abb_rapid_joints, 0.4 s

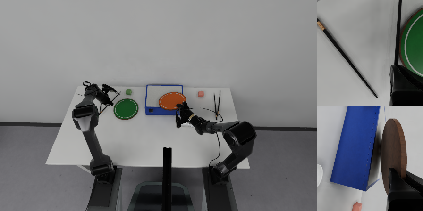R joints 27 94 -30 -3 -41 -90, 361 -96 149, 82 48 -32, 27 17 95, 7. L joints 17 121 -87 -14 50 54, 449 372 51, 23 -13 -97, -53 -85 -1, 5. Camera -194 15 988, 55 1 -83, 1 -100 -1
T_ROB_R: MoveAbsJ [27.3,94.3,-30.1,-2.8,-40.8,-90.0], vmax, fine, tool0;
T_ROB_R: g_MoveTo 6.9;
T_ROB_L: MoveAbsJ [16.9,120.7,-87.5,-14.2,50.4,54.2], vmax, fine, tool0;
T_ROB_L: g_MoveTo 5.2;

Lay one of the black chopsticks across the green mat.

T_ROB_R: MoveAbsJ [7.2,86.9,-21.5,-10.7,-46.4,-86.9], vmax, fine, tool0;
T_ROB_R: g_MoveTo 0.0;
T_ROB_L: MoveAbsJ [12.7,119.1,-86.3,-17.5,59.8,89.0], vmax, fine, tool0;
T_ROB_L: g_MoveTo 0.0;
